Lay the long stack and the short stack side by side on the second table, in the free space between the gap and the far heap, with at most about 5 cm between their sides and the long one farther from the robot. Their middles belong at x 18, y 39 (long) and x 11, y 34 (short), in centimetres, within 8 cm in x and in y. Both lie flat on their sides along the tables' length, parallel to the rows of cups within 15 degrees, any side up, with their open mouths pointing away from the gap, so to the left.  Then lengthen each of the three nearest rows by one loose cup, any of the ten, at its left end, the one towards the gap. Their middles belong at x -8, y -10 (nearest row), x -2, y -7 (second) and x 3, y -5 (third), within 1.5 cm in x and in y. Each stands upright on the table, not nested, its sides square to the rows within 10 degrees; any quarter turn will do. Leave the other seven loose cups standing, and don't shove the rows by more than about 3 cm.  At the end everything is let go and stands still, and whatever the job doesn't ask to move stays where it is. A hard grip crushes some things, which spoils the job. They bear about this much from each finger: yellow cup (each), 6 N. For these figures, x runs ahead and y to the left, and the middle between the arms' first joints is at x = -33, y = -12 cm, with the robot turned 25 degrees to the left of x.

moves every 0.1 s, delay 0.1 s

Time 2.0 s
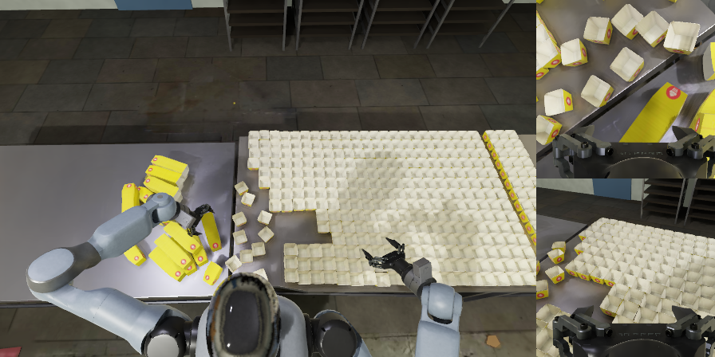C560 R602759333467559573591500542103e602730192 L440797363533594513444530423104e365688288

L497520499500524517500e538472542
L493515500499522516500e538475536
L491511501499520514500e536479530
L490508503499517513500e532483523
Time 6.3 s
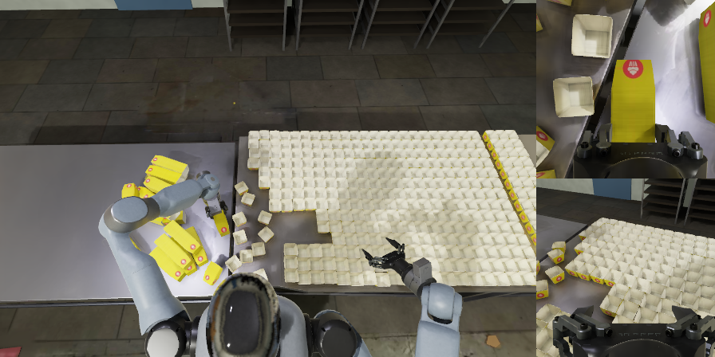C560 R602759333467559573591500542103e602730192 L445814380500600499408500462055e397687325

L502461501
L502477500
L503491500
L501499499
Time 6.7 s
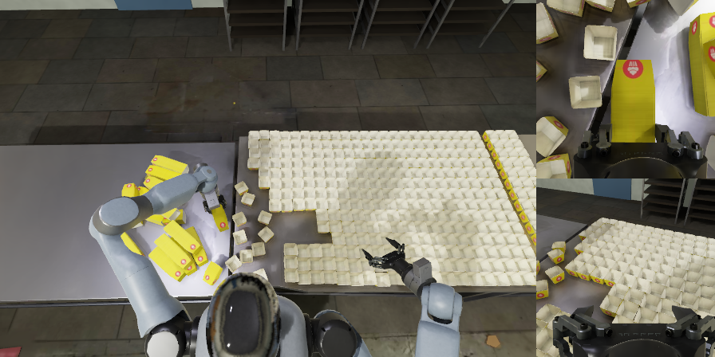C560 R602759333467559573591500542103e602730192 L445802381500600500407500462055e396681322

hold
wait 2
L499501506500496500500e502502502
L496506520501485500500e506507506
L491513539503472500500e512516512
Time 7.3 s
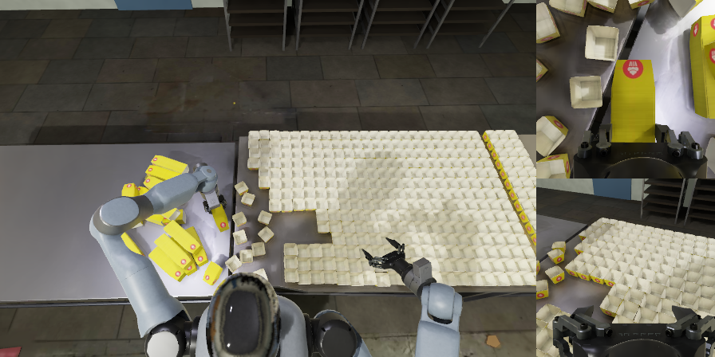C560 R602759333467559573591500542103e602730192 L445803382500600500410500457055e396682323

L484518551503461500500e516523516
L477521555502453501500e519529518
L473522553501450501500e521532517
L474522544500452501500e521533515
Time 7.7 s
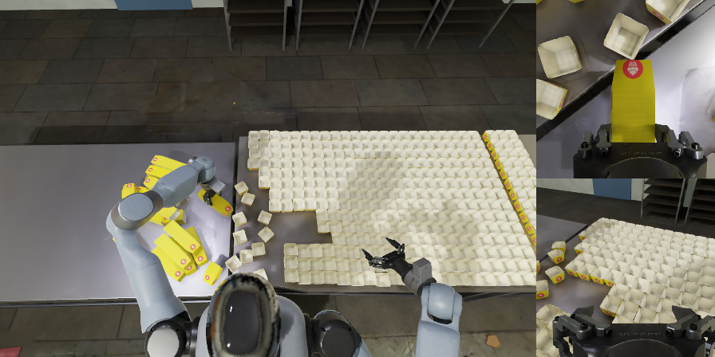C560 R602759333467559573591500542103e602730192 L440810399500600502448501415055e402690328

L477520533500457500500e519530512
L484516522499467500500e515524508
L488510514499480500500e510516505
L495504507500492500500e505508502
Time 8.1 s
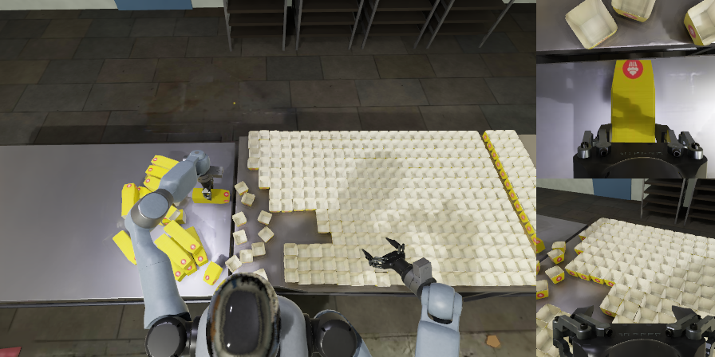C560 R602759333467559573591500542103e602730192 L432818410499600499499499400055e409701333

L498500504
L500499502
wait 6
L499505500
L499510500
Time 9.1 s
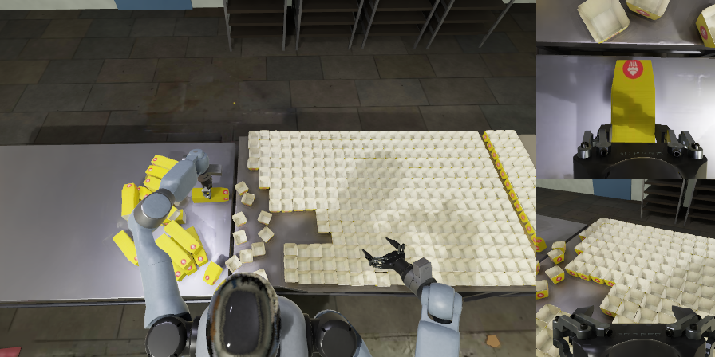C560 R602759333467559573591500542103e602730192 L431818412499600500503500400055e410703334

L499511500
L499509501
L499504501500499500514
L500501501500499500514
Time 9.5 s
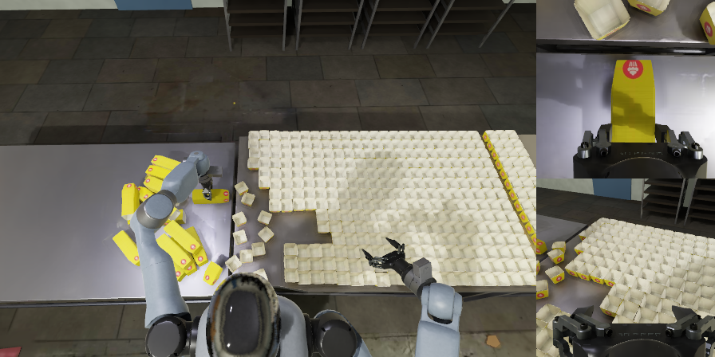C560 R602759333467559573591500542103e602730192 L431822412499600499503499400056e411705334

L500500500500500500511
hold
L501501498
L501501498
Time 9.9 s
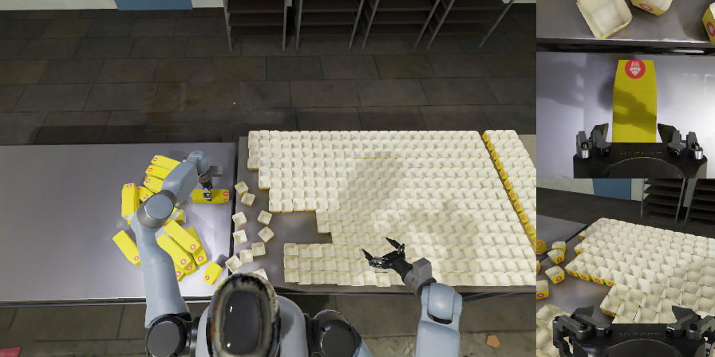C560 R602759333467559573591500542103e602730192 L431822412499600500504500400068e411705334

hold
L499493500
L499485500
L500476501500500500512
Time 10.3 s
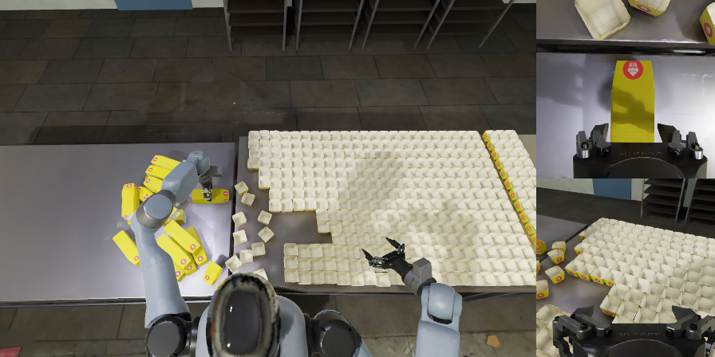C560 R602759333467559573591500542103e602730192 L431820412499600499504499400068e410704334

L500471500500500500512
L500471500500500500509
L500473500
L501486499
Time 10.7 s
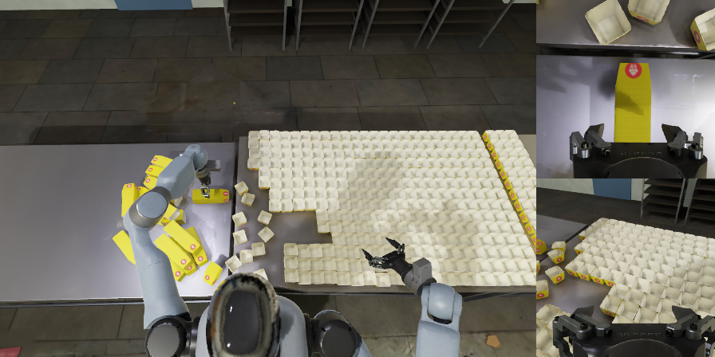C560 R602759333467559573591500542103e602730192 L431809412499600500504500400079e409698333

L500495499
L500501498
hold
hold
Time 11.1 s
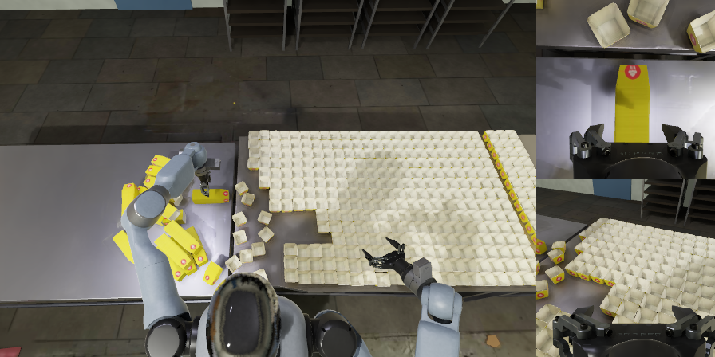C560 R602759333467559573591500542103e602730192 L431807412499600500504500400079e408695332

hold
L499500499501501501500e498498499
L498500498502505503500e498495498
L497499497503511505500e498491498
L498498496504517508500e498486497
L498497493504523510500e498482496
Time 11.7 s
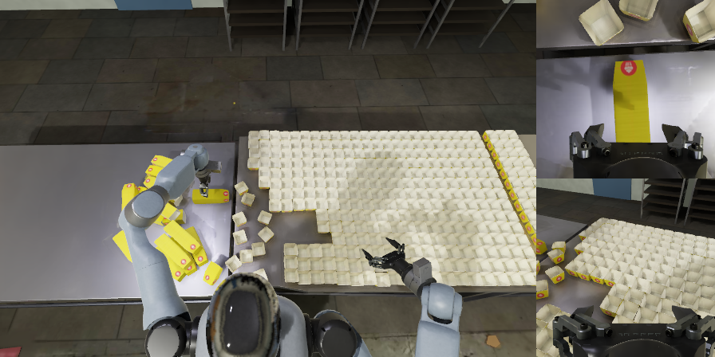C560 R602759333467559573591500542103e602730192 L430807411493600503493503400079e407693331

L502497489504528510500e497478494
L505497485505531510500e495475492
L509498478504534510500e494473490
L515499469502538509500e495472489
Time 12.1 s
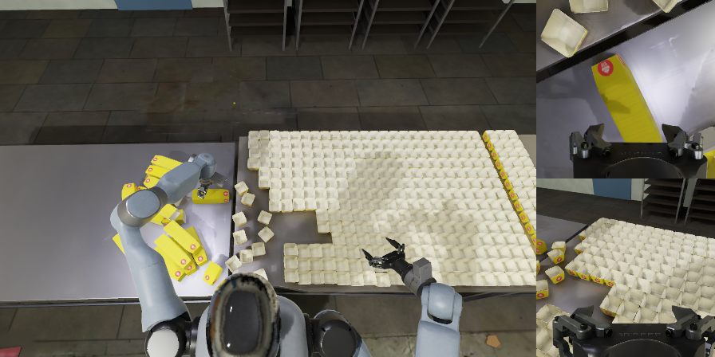C560 R602759333467559573591500542103e602730192 L430805408482597516454505411079e406684329

L519501460500539507500e495471487
L521502449498540506500e495470485
L523504437495540505500e495471484
L524506425493540504500e495472483
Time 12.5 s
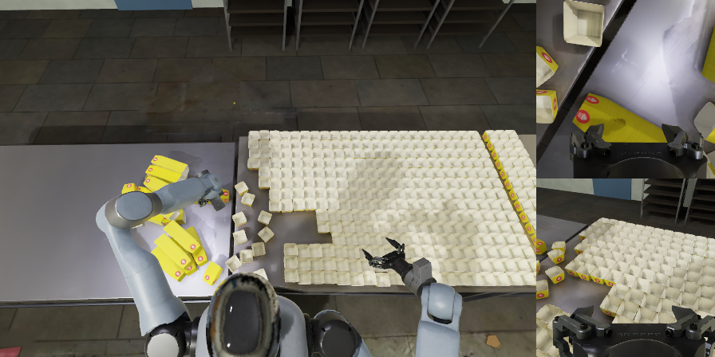C560 R602759333467559573591500542103e602730192 L437805393483595526414499449079e404673323

L521507416491538502500e495474482
L518507407488536501500e495475482
L514504405488533500500e495477482
L510502405488530500500e495479483
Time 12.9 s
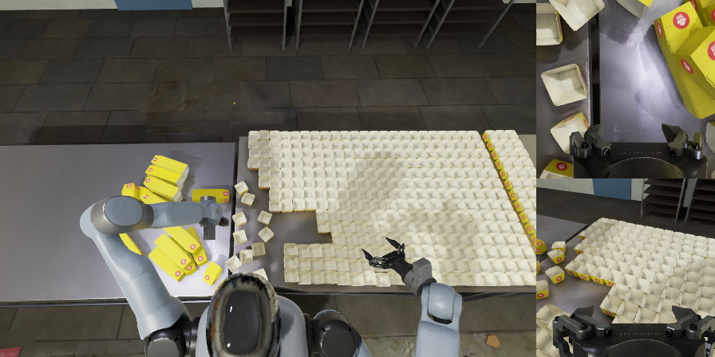C560 R602759333467559573591500542103e602730192 L445807361493598521400493501079e403662317

L506500409487526500500e496482484
L504497418488521499500e497485486
L501496433491517499500e497488487
L500496448493513499500e497491491
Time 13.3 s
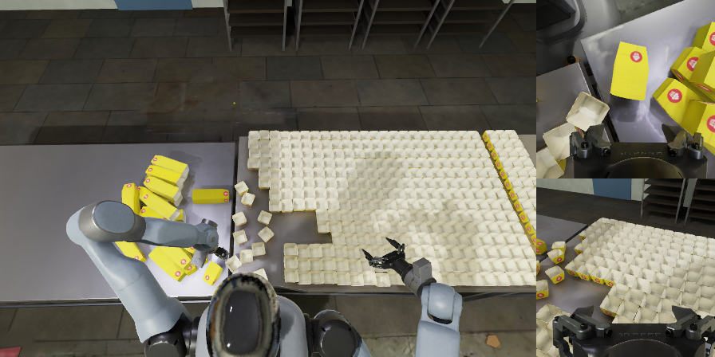C560 R602759333467559573591500542103e602730192 L447807329499600506407496536079e402656311

L501497468495507499500e498495494
L501499486498503499500e499498498
L501500496
hold
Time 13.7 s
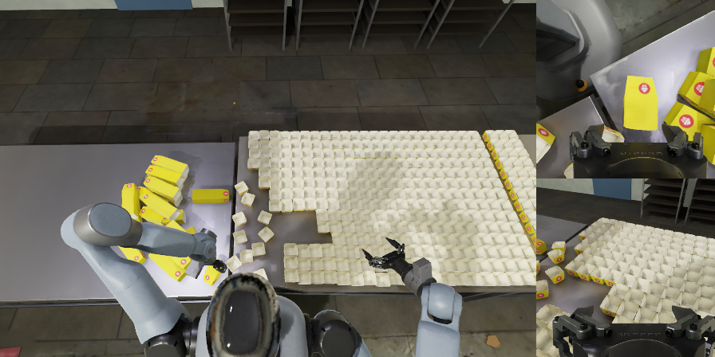C560 R602759333467559573591500542103e602730192 L448806318500600501410499544079e401654309

hold
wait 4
L495507499
L489514498
L487522496
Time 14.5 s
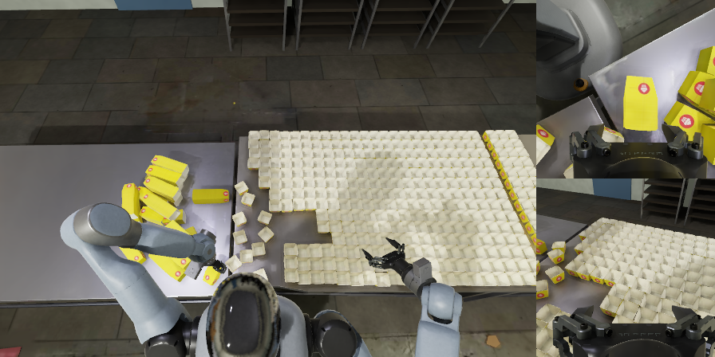C560 R602759333467559573591500542103e602730192 L447807318501600502411500545079e401655309

L489526497
L494526498
L497524499
L499519501
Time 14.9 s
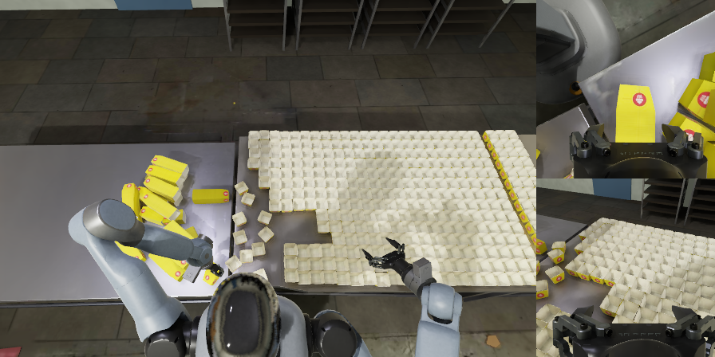C560 R602759333467559573591500542103e602730192 L444817316501600501410500545079e399662314

L499516501
L499509501500500501472
L500503501500500501472
L501500501500500500479
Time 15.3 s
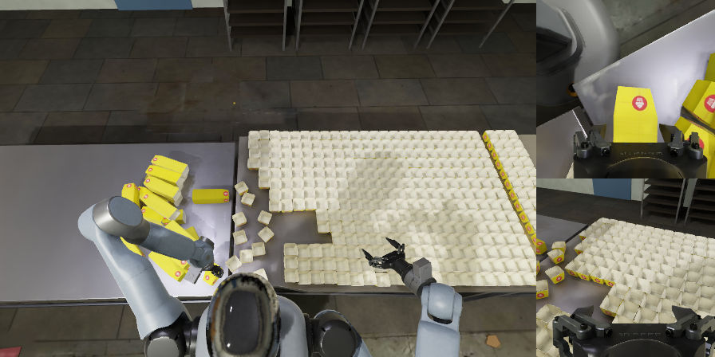C560 R602759333467559573591500542103e602730192 L443822316500600501410500545065e400667318

L500500501500500500494
hold
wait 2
L500493501500500500506
L500485501
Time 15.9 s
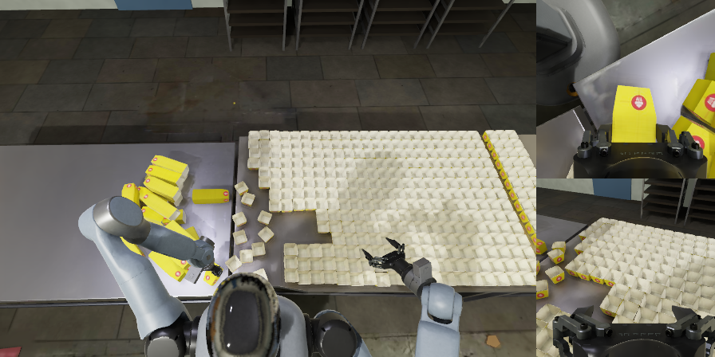C560 R602759333467559573591500542103e602730192 L443821317500600501411500545056e400666317

L501474500
L501468498
L501462498
L501459498
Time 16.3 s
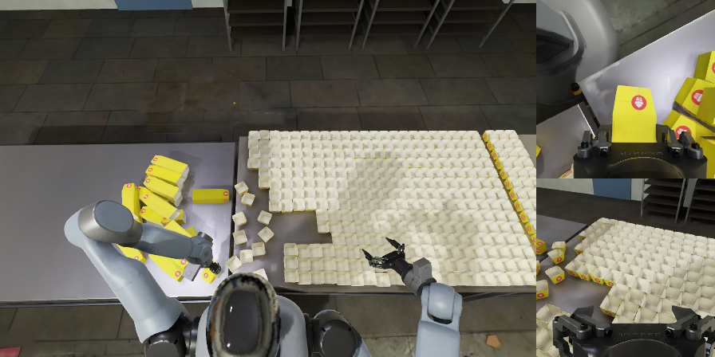C560 R602759333467559573591500542103e602730192 L443811317500600501410499545056e399657310

L501463499
L501469499
L501483498
L501494499
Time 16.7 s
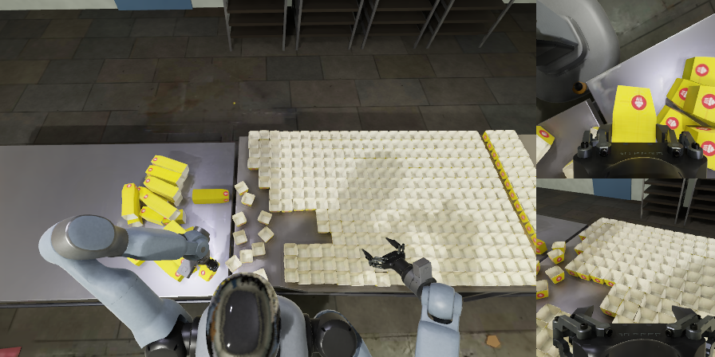C560 R602759333467559573591500542103e602730192 L443798317500600501411499545056e397647298

L501500498
L501500498
L501500498
L501500498
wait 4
L501500503500499500500e501500501
L502501512501495499500e501502504
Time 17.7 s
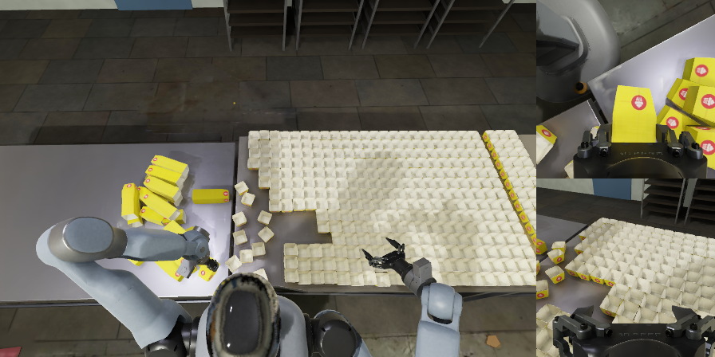C560 R602759333467559573591500542103e602730192 L443797316500600501410500544056e397647297

L504503527503490499500e502505509
L505505541505484498500e502509513
L505507552506480498500e503512516
L503507561507476498500e504514519
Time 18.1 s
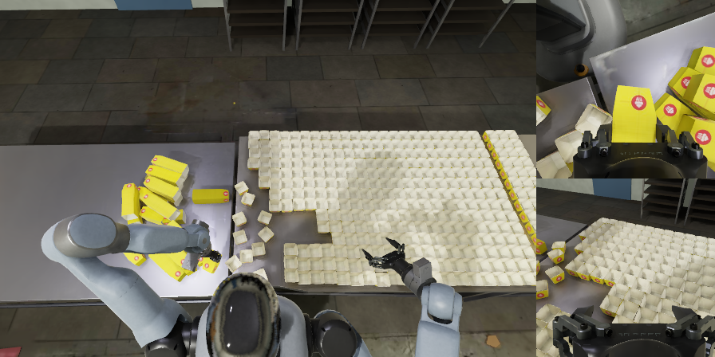C560 R602759333467559573591500542103e602730192 L445798327502600505404501528056e398649301

L501508568507472497500e504517521
L497508572507469497500e504519522
L492509574507466498500e504522523
L489510572506464498500e505524523
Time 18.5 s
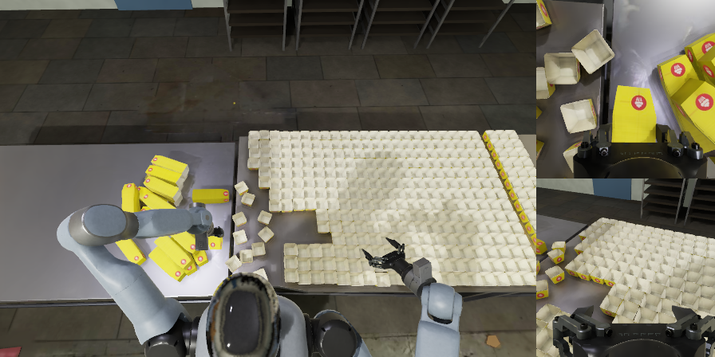C560 R602759333467559573591500542103e602730192 L445802353502599515401504486056e399656309

L485512566504462498500e505526523
L482513560502461498500e505528522
L482513552501461497500e504528520
L483514544499462497500e504528518
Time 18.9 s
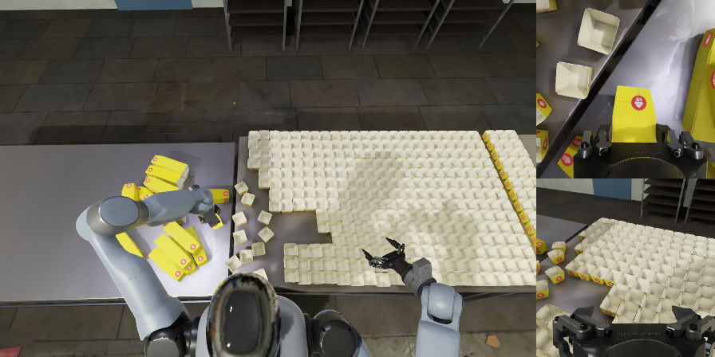C560 R602759333467559573591500542103e602730192 L439807376496598518424508436056e400666317

L485515535497463497500e505529517
L489516528496465496500e505528515
L492515520496468496500e504526513
L494514515495472496500e503523511
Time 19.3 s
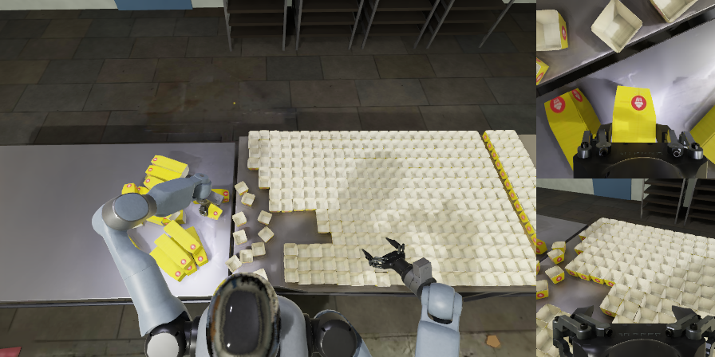C560 R602759333467559573591500542103e602730192 L434813388494599509467507406056e401677324

L498512510495476496500e503521509
L499509509496480496500e503517507
L501506506496486497500e502513505
L501504504498492498500e502508503
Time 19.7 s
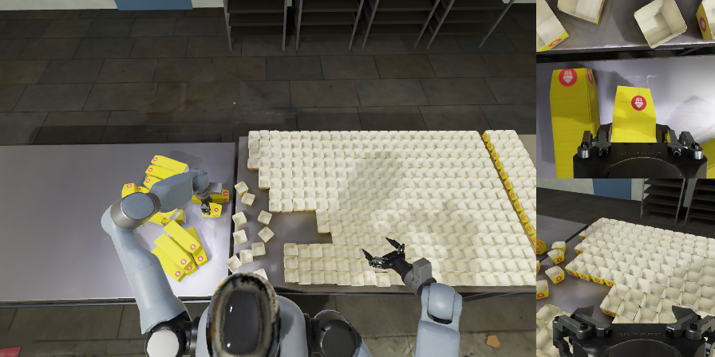C560 R602759333467559573591500542103e602730192 L433817391498600501499501400056e402684327

L502502503500497499500e501503501
hold
hold
hold
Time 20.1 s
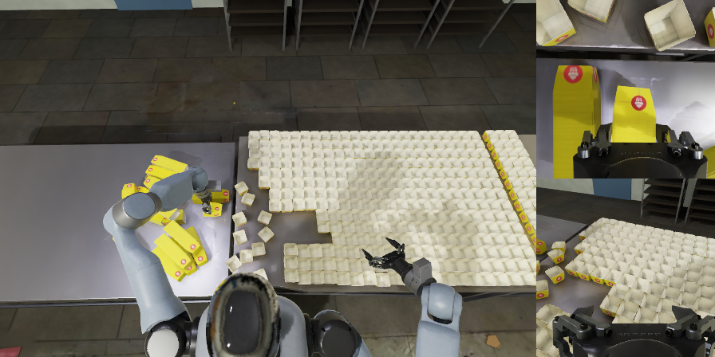C560 R602759333467559573591500542103e602730192 L433818392499600500504500400056e402686328

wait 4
L500505500
L499509501
L499510500
L499508501
L500504500500500501514
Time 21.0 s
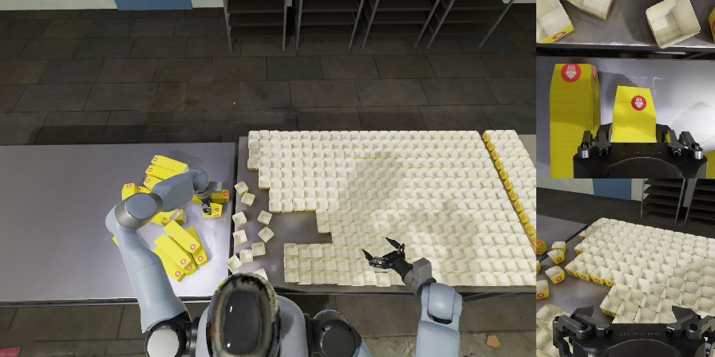C560 R602759333467559573591500542103e602730192 L433821392499600500504500400056e403688328

L500501500500500501513
L501500499500501500510
L500500499
hold
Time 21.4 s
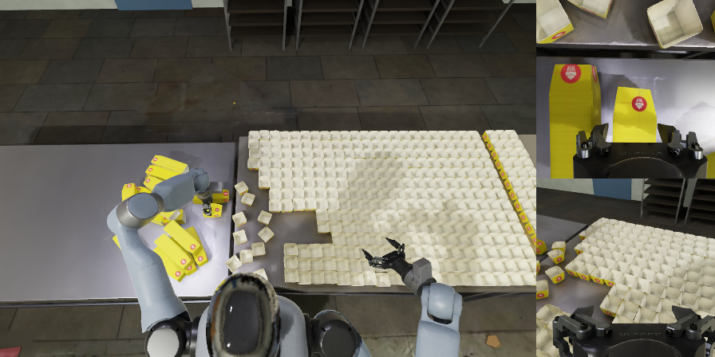C560 R602759333467559573591500542103e602730192 L433822392499600500503500400068e403688329

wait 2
L499490500
L499480500
L500466501
L500459500
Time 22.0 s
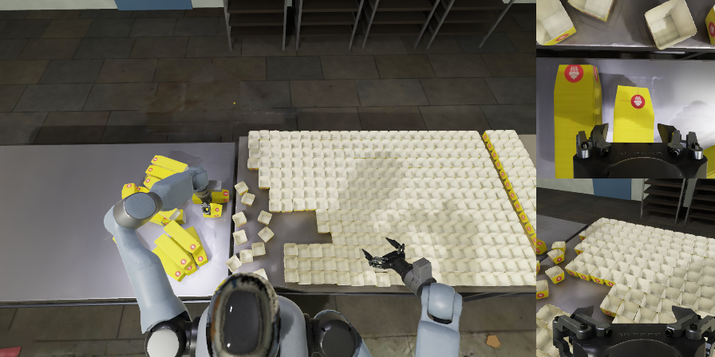C560 R602759333467559573591500542103e602730192 L433816392499600500503500400068e403685327

L500452501500500500535e501467489
L500450500500500500535e502466487
L501455500500500500526
L501463500500500500508
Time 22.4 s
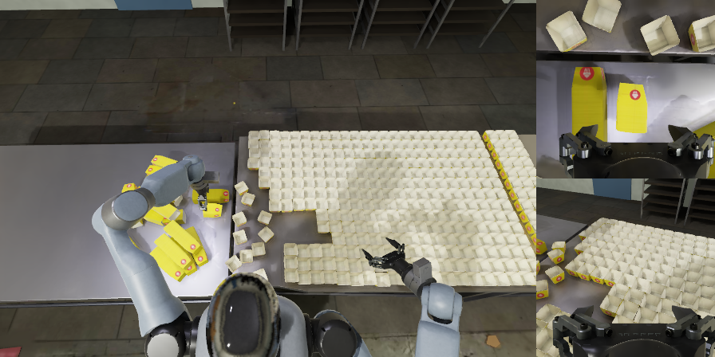C560 R602759333467559573591500542103e602730192 L433798392499600500503500400098e402673323

L500481499
L500494500
L500501498
hold
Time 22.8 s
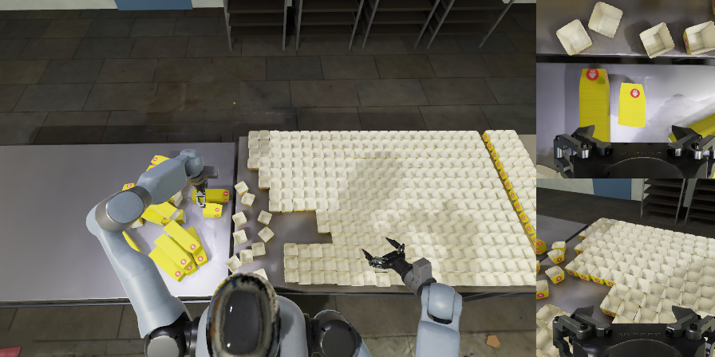C560 R602759333467559573591500542103e603730192 L433790392499600500503500400103e402669320

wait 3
R498500502e502499501
R494501506500497499500e507497505
R486503512499494498500e516495512
R480504518498492497500e523492518
R473505522498489497500e529488525
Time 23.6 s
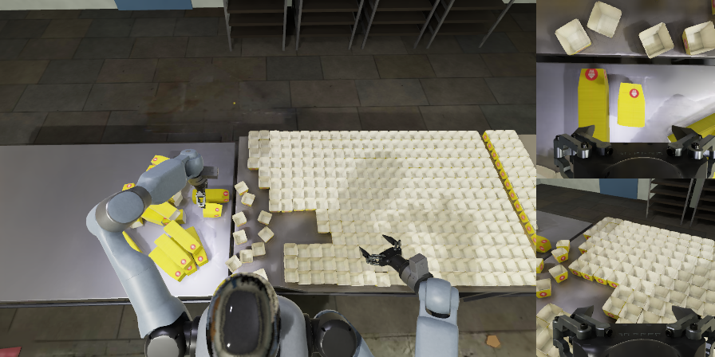C560 R599759336464560571589498546103e607728196 L433790392499600500503500400103e402669320

R464507525498486496500e533485532
R458510526497485495500e535483539
R451513526497483494500e537481546
R444515523496481494500e536478553
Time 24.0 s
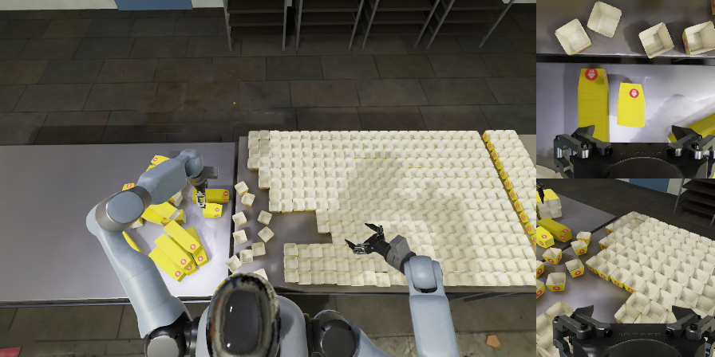C560 R584762346456565562578494562103e619722210 L433790392499600500503500400103e402669320

R439518519496480493500e533476560
R435522515496479493500e529474566
R432525508495478493500e523474572
R431528501495478492500e516473576
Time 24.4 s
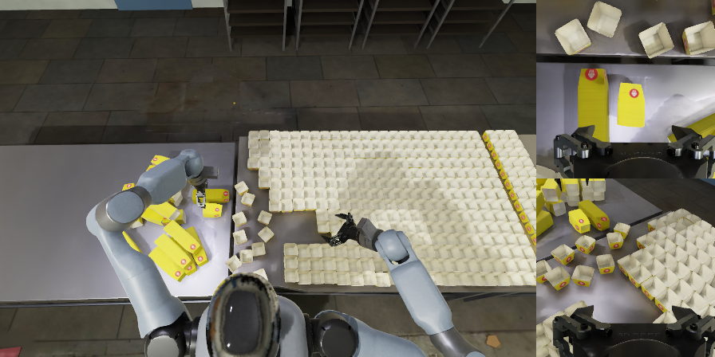C560 R559770353447573544556491582103e631713236 L433790392499600500503500400103e402669320

R432529495496478491500e509473579
R432533486496477491500e500475580
R436534479495477492500e492476581
R442534474496477491500e484475579
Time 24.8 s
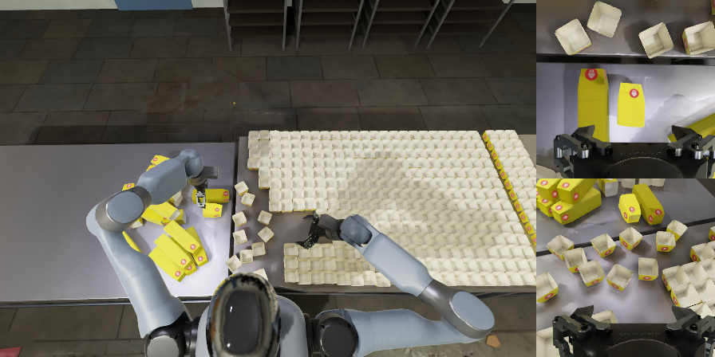C560 R532782349446581523527491596103e632702267 L433790392499600500503500400103e402669320

R448533471497478491500e477478576
R454534465497479491500e471481571
R460533462496480492500e466484565
R467531461497481492500e463486559
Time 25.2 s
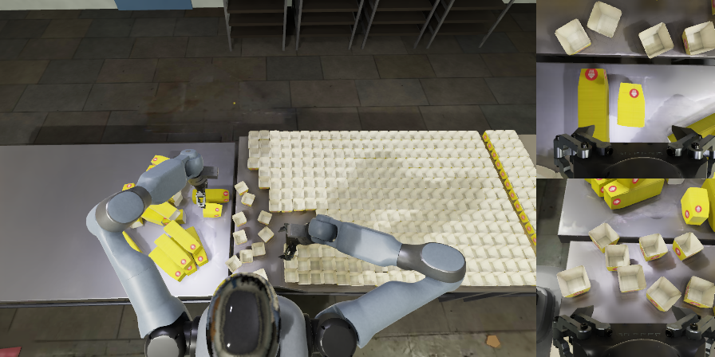C560 R512795337453588504496493600103e622693297 L433790392499600500503500400103e402669320

R474529464498482493500e461488552
R479526464498484493500e462491544
R485523469498486494500e464493537
R489519472498488495500e468495530
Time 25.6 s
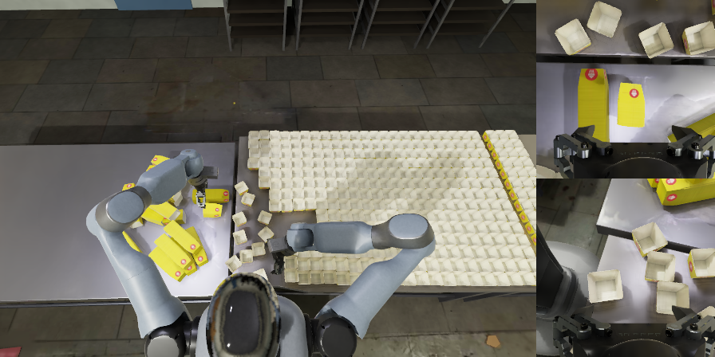C560 R502806323463592492471497596103e606689316 L433790392499600500503500400103e402669320

R493515478499491496500e473496522
R495511485499494497500e480498516
R497507490499496498500e488499509
R499503496e495500504
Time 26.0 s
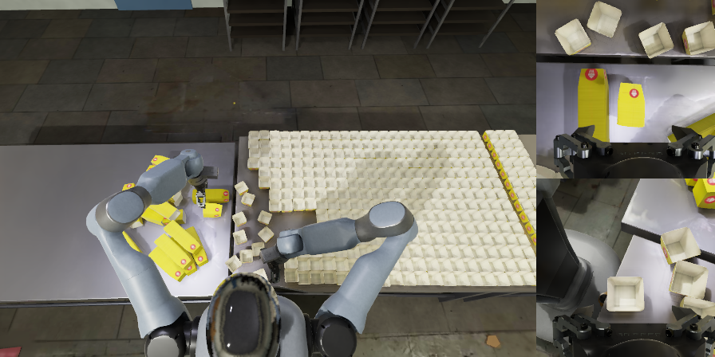C560 R500811315469594486460500592103e596687324 L433790392499600500503500400103e402669320

hold
hold
hold
hold
R499504499501500500475
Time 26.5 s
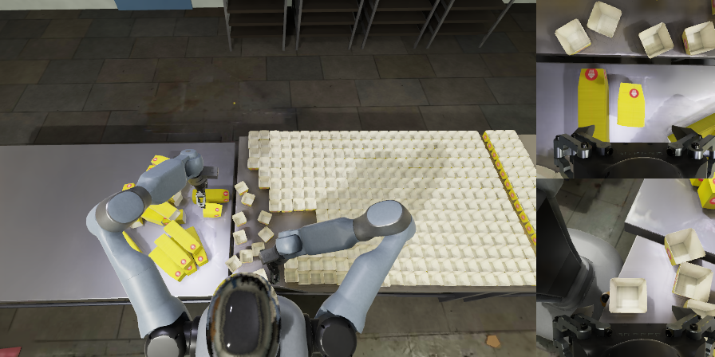C560 R499812314469594486459501591103e595688325 L433790392499600500503500400103e402669320

R497507496501500500475
R496511492500500500481
R495511492499500500495e484497510
R496510494e482492510
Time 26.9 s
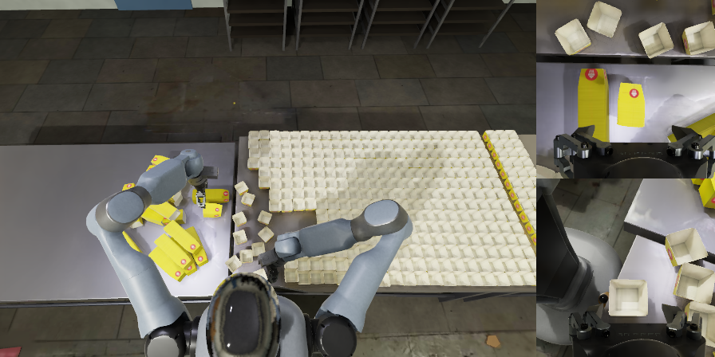C560 R498815313469594487460500592079e594689327 L433790392499600500503500400103e402669320

R498509499
R498509499
R497509498
R497508498e486495507
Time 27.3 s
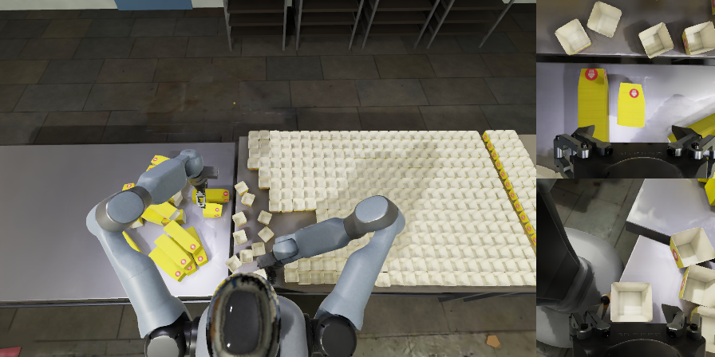C560 R497819312469594487460500591079e588689330 L433790392499600500503500400103e402669320

R498507499e484492507
R499506500
R499506500
R498505499
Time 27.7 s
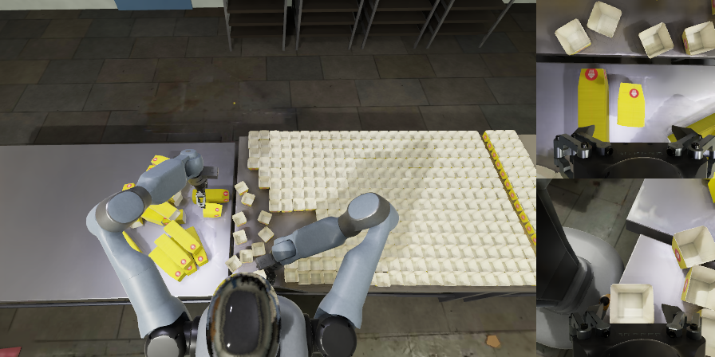C560 R496821311469594487460500591079e584688332 L433790392499600500503500400103e402669320

R499502499500501500474e493496503
R500501499500501500474e494494502
R501500499500500500481
R500500499500500500495
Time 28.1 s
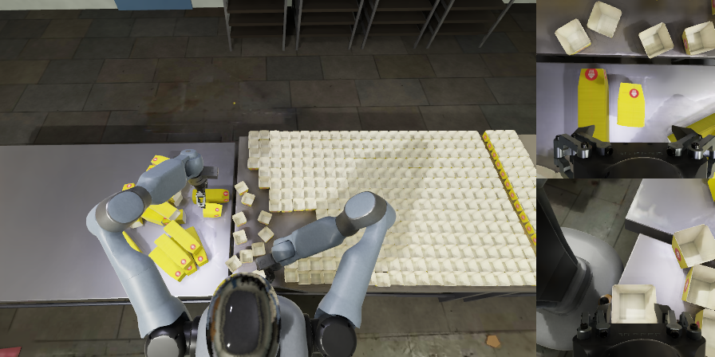C560 R496822311469594487460500592057e582687333 L433790392499600500503500400103e402669320

hold
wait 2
R500490499
R500480499
R499484501
